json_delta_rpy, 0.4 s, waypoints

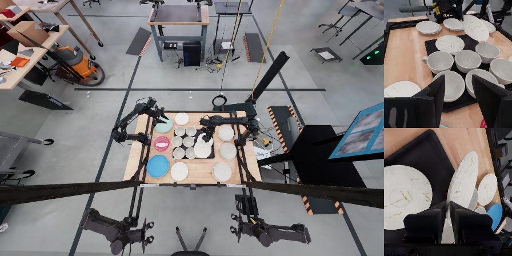R -24 -120 156, -54 23 -81, -68 45 58, 4. L 130 224 241, -27 -84 -47, -95 30 2, 32. Camera -301 4 1055, 41 0 -91, 0 -100 0

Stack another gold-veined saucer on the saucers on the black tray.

{"right": {"position": {"x": 122.3, "y": -58.0, "z": -43.3}, "rotation": {"roll": 12.2, "pitch": 12.6, "yaw": -6.2}, "grip": 0.00}, "left": {"position": {"x": -0.1, "y": 0.1, "z": 0.0}, "rotation": {"roll": 0.0, "pitch": 0.1, "yaw": 0.0}}}
